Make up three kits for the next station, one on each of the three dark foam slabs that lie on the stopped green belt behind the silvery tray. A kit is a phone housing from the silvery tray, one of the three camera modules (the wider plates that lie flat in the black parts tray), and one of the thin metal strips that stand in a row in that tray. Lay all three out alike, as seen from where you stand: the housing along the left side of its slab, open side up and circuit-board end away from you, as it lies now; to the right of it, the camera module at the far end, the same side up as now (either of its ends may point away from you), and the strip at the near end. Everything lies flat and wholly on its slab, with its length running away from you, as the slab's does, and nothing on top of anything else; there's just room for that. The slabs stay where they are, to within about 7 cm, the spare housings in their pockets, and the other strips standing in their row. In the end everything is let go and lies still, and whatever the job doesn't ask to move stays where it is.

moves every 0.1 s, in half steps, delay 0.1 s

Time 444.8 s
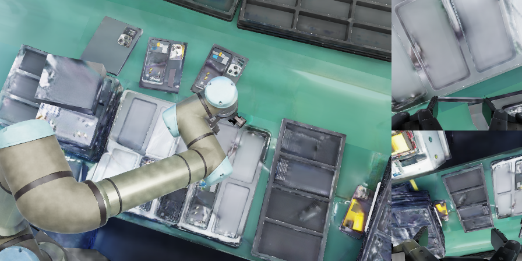C574 R563741231527588538417501556087 L522827356512598516420500560064

L374502602532402489490
L373502603533402493490
L370502603533404499490
L367502603534404503490
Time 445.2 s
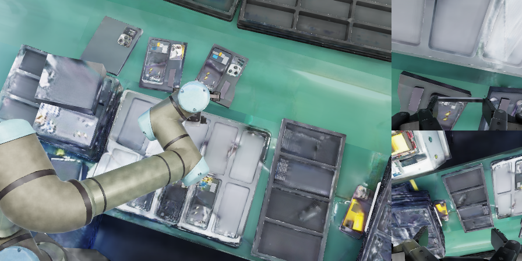C574 R563741231527588538417501556087 L499827375500592540400499502064

L362504597532406510490
L359502594531408513490
L354498585526414515490
L349498579524418516490
